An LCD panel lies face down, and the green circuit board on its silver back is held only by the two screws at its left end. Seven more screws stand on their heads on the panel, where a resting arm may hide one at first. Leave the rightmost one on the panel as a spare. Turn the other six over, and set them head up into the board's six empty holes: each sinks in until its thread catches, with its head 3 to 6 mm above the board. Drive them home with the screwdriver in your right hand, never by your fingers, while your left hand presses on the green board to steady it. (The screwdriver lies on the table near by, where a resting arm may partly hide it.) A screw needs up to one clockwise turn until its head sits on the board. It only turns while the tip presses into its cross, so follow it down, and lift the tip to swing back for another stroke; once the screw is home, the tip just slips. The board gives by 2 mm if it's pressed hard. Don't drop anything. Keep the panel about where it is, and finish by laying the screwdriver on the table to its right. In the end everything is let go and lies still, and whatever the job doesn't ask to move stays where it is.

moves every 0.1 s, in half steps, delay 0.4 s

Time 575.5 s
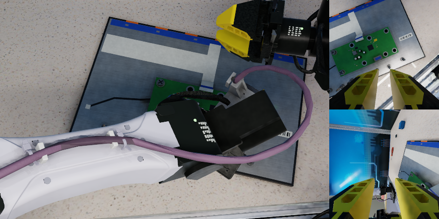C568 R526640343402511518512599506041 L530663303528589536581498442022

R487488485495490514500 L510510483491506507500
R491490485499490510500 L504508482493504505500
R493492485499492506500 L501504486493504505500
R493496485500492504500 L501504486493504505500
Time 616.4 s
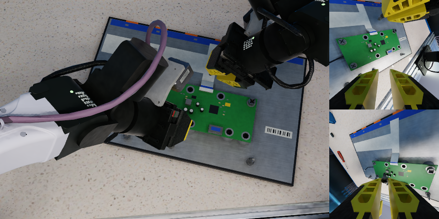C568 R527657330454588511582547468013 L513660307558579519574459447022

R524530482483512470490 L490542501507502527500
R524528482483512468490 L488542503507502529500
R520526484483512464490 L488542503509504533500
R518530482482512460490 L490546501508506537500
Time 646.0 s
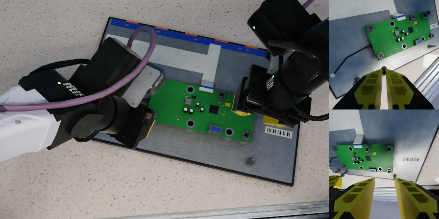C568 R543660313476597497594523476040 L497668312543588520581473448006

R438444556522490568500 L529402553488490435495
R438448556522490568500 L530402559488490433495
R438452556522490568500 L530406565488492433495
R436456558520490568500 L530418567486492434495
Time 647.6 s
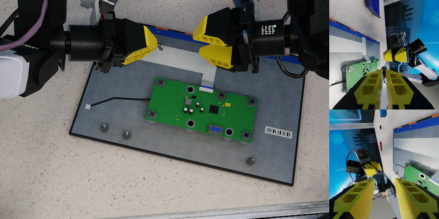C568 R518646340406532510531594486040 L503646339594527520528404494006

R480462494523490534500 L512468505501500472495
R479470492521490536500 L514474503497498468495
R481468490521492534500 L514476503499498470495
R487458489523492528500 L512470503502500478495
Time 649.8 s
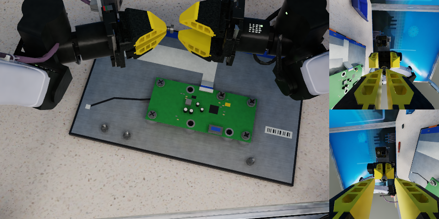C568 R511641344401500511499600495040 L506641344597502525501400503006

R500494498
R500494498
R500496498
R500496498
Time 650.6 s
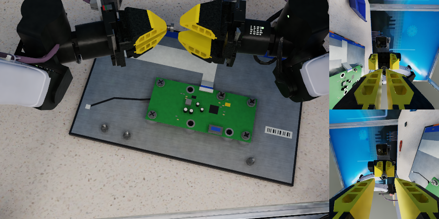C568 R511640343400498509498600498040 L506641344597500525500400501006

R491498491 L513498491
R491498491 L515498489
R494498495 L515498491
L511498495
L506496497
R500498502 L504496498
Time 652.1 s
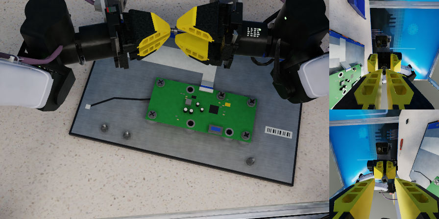C568 R510640341400498507498600498040 L508641342597500523500400501006

hold
hold
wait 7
L500496502
L500496500
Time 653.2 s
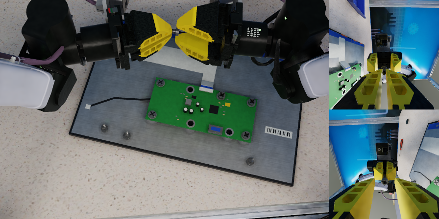C568 R510640341400498507498600499040 L508641342597500523500400502006

L500496500
L500494502
L500496502
L500496500
L500494500
R500498502500500500460 L500494500
R500498502500500500460 L500494500
R500498500500500500482 L500496500
R500496502502500500488 L500496500
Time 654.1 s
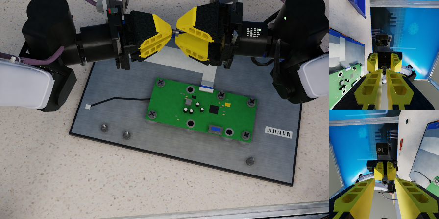C568 R510640341400498507498600499040 L508641342597501523500400502006

R500496502502500500488 L500496502
R500496502502500500488 L500496500
L500496500502500500517
L500496502502500500517
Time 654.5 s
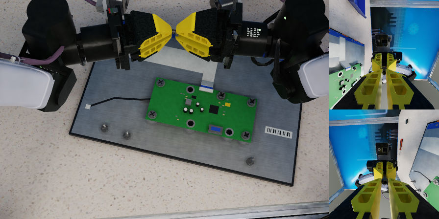C568 R510640341400498507498600498013 L508641342597501523500400502006

L500496502502500500513
L500494500
L500494500
L500494502
R512498497509492491490 L488494497509504511500
R523500494518484480490 L476496494514506521500
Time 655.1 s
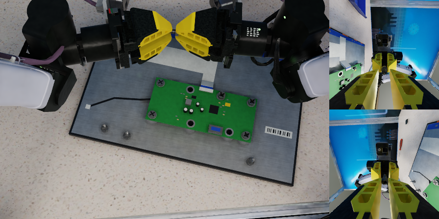C568 R510640341400499507498600499013 L508641342597501523500400503022

R536500483525474470490 L467500485521510532500
R546506478528470464490 L460506480523512536500
R548524464524468460490 L459526470520514542500
R549544448518466458490 L459542462516516544500
R551554435514464455490 L464548454516518544500
R553546427517462453490 L467548451516518544500
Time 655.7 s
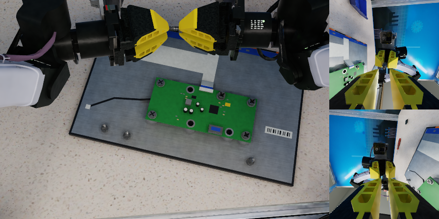C568 R512638342400507501507599511013 L506639341597509522509401497022

R554538423521462454490 L469548451516516544500
R554540423521464452490 L468546453518514544500
R554546421519466452490 L472546453518514544500
R549546424517466453490 L476544454520514544500
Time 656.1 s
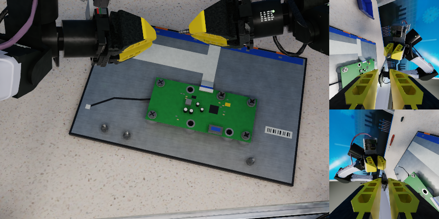C568 R516640340404526492523593527013 L501641337595526519529405486022

R545538430518468456490 L478542456520514544500
R539528433520466458490 L484542454520516544500
R533524433522466458490 L486544452520516542500
R532524439524468458490 L486546454518514544500
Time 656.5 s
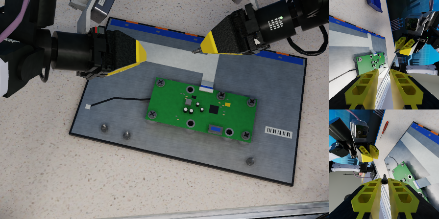C568 R522644333414548483536581546013 L496646331588543517546414477022

R532526443524470458490 L484550454518514544500
R533530445522472456490 L483558450516512546500
R535538445520472456490 L481566450514512546500
R538544443519474454490 L481566452514512546500
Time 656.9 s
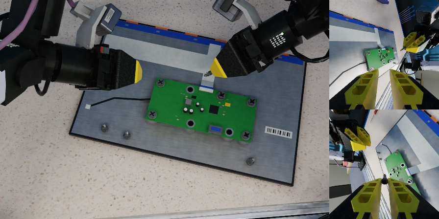C568 R526648326429567479543565562013 L495650325579558518561428465022

R540550444519474452490 L480566458514512546500
R542556444519476452490 L480564460514510546500
R541558452519476452490 L479564464516510546500
R540556462518480456490 L479560468514508544500
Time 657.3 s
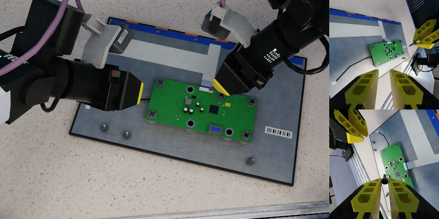C568 R527650320445582482542545579013 L494655319567571520571446455022

R535546473516484463490 L480550478511506535500
R532540479515488467490 L479546484509506533500
R530536485513488471490 L479544486509506531500
R528534485513488473490 L481546484507506531500
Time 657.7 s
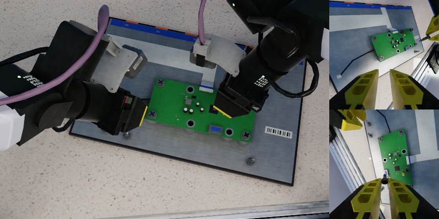C568 R529656314465593487536526589013 L494662314554581523577464447022

R525532488512490475490 L482548482503506528500
R523534488515488471490 L479550486505506533500
R523536490517486467490 L479554486505508537500
R523536492515486467490 L479556486505508537500
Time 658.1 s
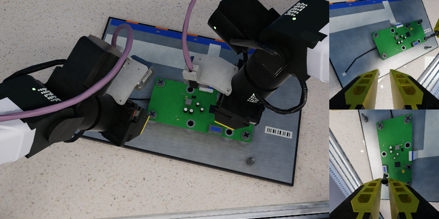C568 R531660311479598493531513594013 L494665313544585529579478443022

R525534494508492475490 L479548488501506530500
R526534497502498480490 L479538490498504522500
R527532495498502484490 L481532490496502516500
R523532492495502485490 L483532490495504514500
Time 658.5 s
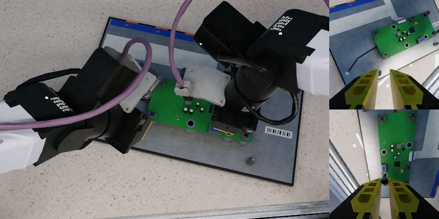C568 R531661310488599501524502597013 L494667312536587533579490440022

R523532490495502485490 L485532489493504513500
R521532488495502487490 L485532487493504511500
R521530488495502487490 L485532487493504511500
R521530488493502487490 L487532487493504511500
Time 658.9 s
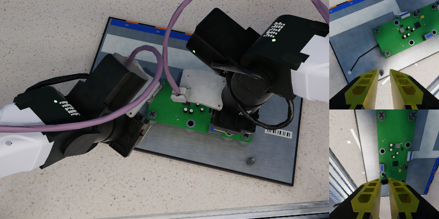C568 R532662311492600505521496598013 L493668312531588535580496440022

R521530488493502487490 L487532489493504511500
R521530488493502487490 L487532489493504511500
R519530488493502487490 L487532487493504511500
R521530488493502487490 L487532487493504511500
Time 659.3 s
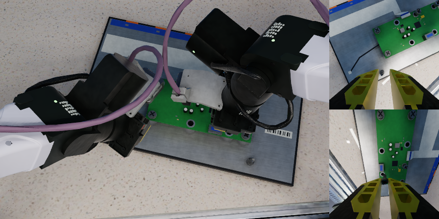C568 R532662311493600506521496598013 L493668312531589535580496439022

R521530488493502487490 L487532489493502511500
R521530488493502487490 L485532489493502511500
R519530488493502487490 L487532487493504511500
R519530488493502487490 L487532487493504511500
R519526488495502489490 L487532487493504511500
R517520490495502491490 L487532487493502511500
R515518489497502492490 L487530487493504511500
R515516491497502492490 L487528489493502511500
R515516491497502492490 L489524489495502510500
R513516489497502494490 L489524489495502510500
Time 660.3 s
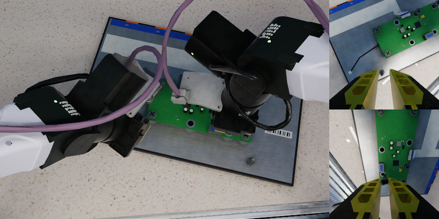C568 R532664311495600505521496598013 L493669312531589535579496439022

R513516489497502494490 L489522489495502508500
R513516489497502494490 L489522489493502507500
R513516491497502494490 L489522489493502507500
R513516491497502494490 L491522489493502507500
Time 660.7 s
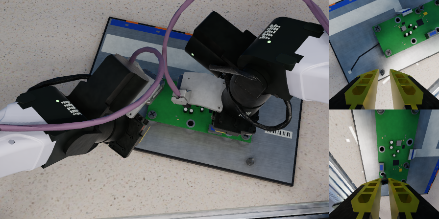C568 R533664311495600505521496598013 L492669312529589534579497439022

R511514491497502494490 L491522489493502507500
R509512493497502494490 L491522489495502508500
R509510493496502496490 L491522489495502508500
R511516495499502494490 L482536482491502513500
R512522497499502492490 L474550475486502517500
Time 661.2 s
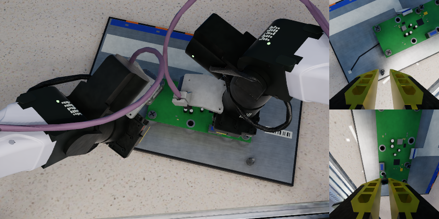C568 R533664311496600505521496598013 L492670312529589534579497439022

R515526495499502492490 L470558473484502521500
R515530495499502490490 L469560471482502520500
R517530494497502490490 L470556473484502519500
R517530490495502489490 L474552475486502517500
R519528488493502489490 L474550475486502517500
R519528486493502489490 L476548478486502517500
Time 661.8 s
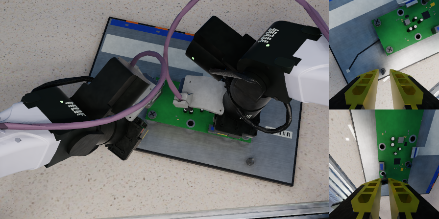C568 R534666310497600505521496598013 L491673311526591531580498440022

R517524488495502489490 L478540480489502515500
R515520489495502491490 L480534480491502513500
R509512493497502494490 L485520485493502509500
R507510495 L489514489495502506500
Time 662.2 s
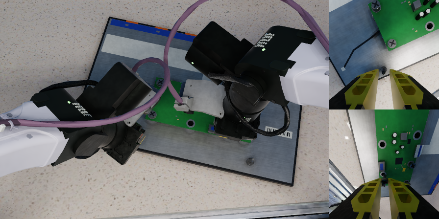C568 R535668310499600504521496598013 L489677309522594528580499440022

R507508495498502498490 L493510491495502506500
R504506496 L495506493498500504500
R502504496 L498502496
R502502496 L500496500500500500500
R502502496 L502496500
R502502496
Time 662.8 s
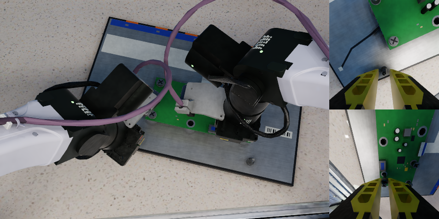C568 R536669310501600503521497598013 L489679309520594526580500440022

R502502496
R502502496
R502502496
R502502496
R504502498
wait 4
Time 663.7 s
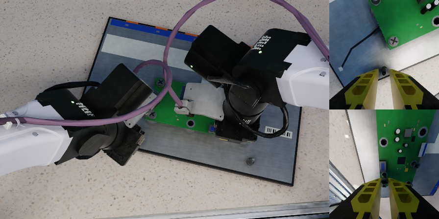C568 R535670309501600503521497598013 L489679309520594526580500440022

hold
hold
hold
hold
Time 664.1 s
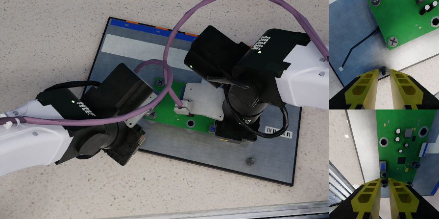C568 R535670309501600503521497598013 L489679309520594526580500440022

hold
hold
hold
R500498504502500502490
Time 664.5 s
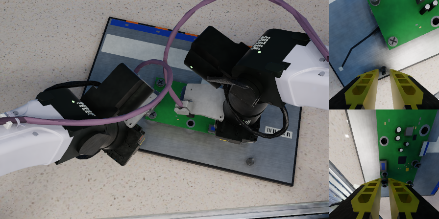C568 R536670309501600502521497598013 L489679309520594526580500440022

R499498506504500500490
R499498506
R499498506
R498498504
R498496502502500502490
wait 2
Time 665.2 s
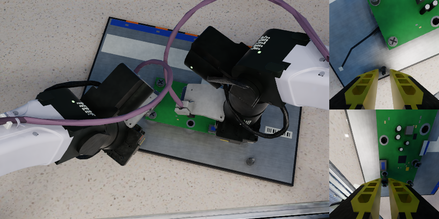C568 R536670309502600502521497598013 L489679309520594526580500440022

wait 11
R500506500498500500490
R502514498496500496490
R502520496495500493490
R502526496493500491490
R504532496491500489490
R504536496489500489490
R502530498491500491490
R502530496491500491490
R502530496491500489490
R502530496491500491490
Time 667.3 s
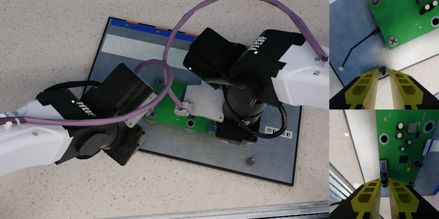C568 R536671309504600501521498598013 L489678309520594526580500440022

R502524496493500491490
R502518496495500493490
R502516496495500493490
R504516496495500493490
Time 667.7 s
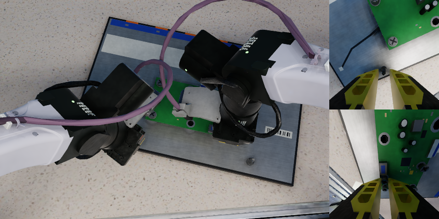C568 R536674309506600499521500598013 L489678309520594526580500440022

R504516496495500493490
R504516496495500493490
R504516496495500493490
R504516496495500493490
R504516496494500495490
R504516496
R504516496
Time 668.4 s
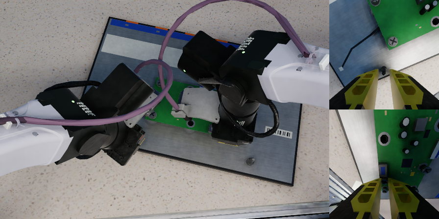C568 R536674309507600498521500598013 L489678309520594526580500440022

R502516496
R502508496496500498514 L500500500500500500478
R502502496496500498507 L500500500500500500478
R502488496496500498505 L500498500500500500493
R502472496 L500494500500500500495
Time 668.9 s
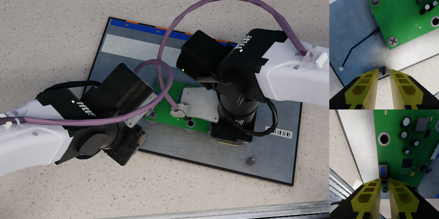C568 R536674309508600498521501598013 L489678309520594526580500440022

R502458498491510511500 L500480500495496487495
R509454495482518520500 L498468500490494477495
R509444495475526532500 L498458502483490466495
R500432496474530540500 L498454500480490462495
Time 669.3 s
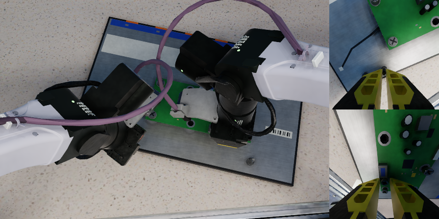C568 R536674309509600497521501598020 L489678309520594526580500440006

R488428499472528543521 L502456498476490459495
R484428500472528545521 L508452499474492455495
R480432502470528545512 L512450505474492453495
R478434502469526547500 L515450508474492453495
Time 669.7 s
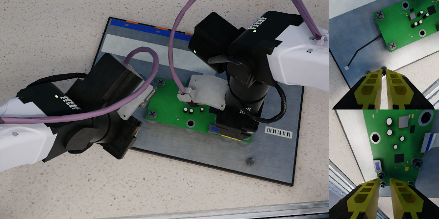C568 R537670312501600490531509595020 L489672310529592527581491442006

R473434505469526549500 L519452510475492451495
R471436509469528549500 L521450514475492451495
R467442513467528549500 L520452518475492449495
R464448515465528549500 L524452524475492449495
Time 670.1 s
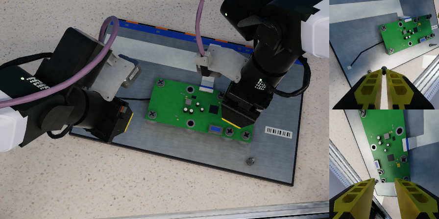C568 R537663316479596481544527586040 L488665313544587522581472449006

R462454518465530549500 L526458527473494449495
R462454520465530549500 L527462533475494449495
R457452526467532549500 L528466539475492447495
R455450534469532551500 L530466541477492446495
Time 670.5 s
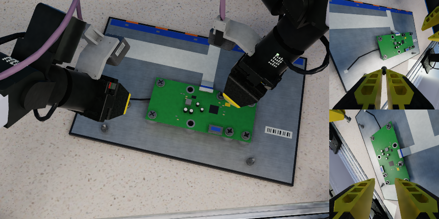C568 R534655320456587476548545575040 L489657317560578519576452457006

R452452540471532553500 L532464547479492446495
R451452546473534554500 L531462551481492446495
R451452548475534554500 L531460555481492446495
R452456544473534554500 L531460555483494446495
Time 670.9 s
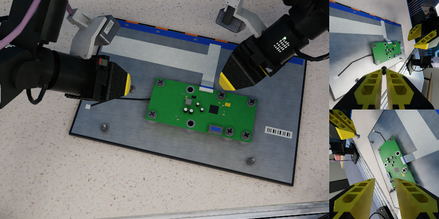C568 R531652324437573472549565558040 L491652322573566516567434467006

R454464540471532553500 L531462557483494444495
R454464540471532553500 L533462557483494444495
R454458542475532554500 L531466553485494446495
R456450540483528553500 L528474543484494452495
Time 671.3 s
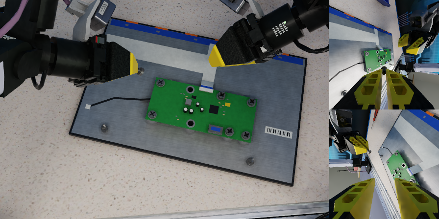C568 R525647331420555477543580541040 L495648329584551516553418478006

R463440533494520546500 L521484530486496460495
R463428529500518544500 L520494518487498465495
R464428519502514542500 L519498512487500467495
R467438507502510538500 L515504508489500471495
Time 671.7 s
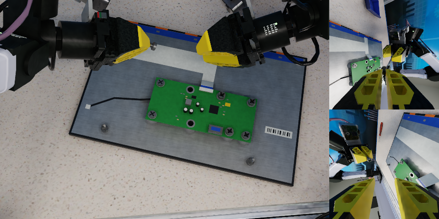C568 R520649336408536486534593516040 L500643338593532520535407487006

R471444505503508532500 L516504504491502473495
R476458504501512532500 L518504496491502473495
R476468502497516532500 L521508494489502471495
R478474500495518532500 L521512492489500471495
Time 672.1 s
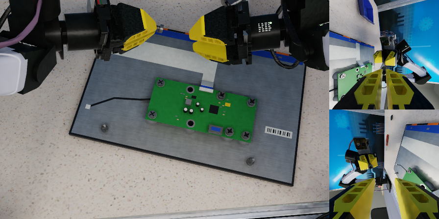C568 R516646341402520497520598504040 L502640344595518524520402494006

R484468500501514526500 L513514493490500477495
R492462499510510519500 L503510492495500485495
R498464498513506513500 L497508494499500492495
R499474494511504509500 L497514494
